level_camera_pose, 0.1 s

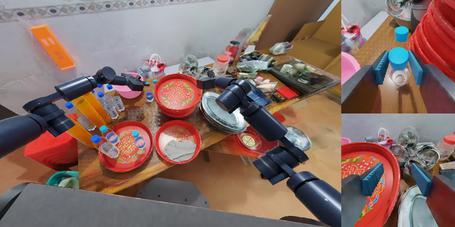R 196 430 589, -21 50 84, 97 -2 26, 45. L -175 540 688, 63 55 55, 66 -1 -75, 30. Base. Head 7 53. Camera 715, 0 79 61, 100 0 0
R549607397479550584597498526045 L456635422563555555566499425030 B500500500 E500500

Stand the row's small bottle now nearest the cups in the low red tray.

R549608397479550584597498526044 L456632422563555555566499425000
